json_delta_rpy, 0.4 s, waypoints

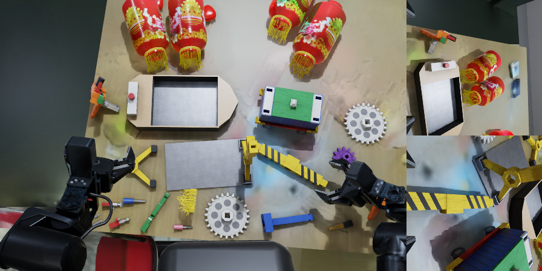R 305 -308 65, 36 61 -71, 86 -50 0, 80. L 355 236 271, 79 -10 -61, -13 -99 -2, 107. Camera 155 20 1162, 24 0 -97, 0 -100 0

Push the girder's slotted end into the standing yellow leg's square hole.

{"right": {"position": {"x": 19.5, "y": 38.1, "z": -41.8}, "grip": 0.45}}
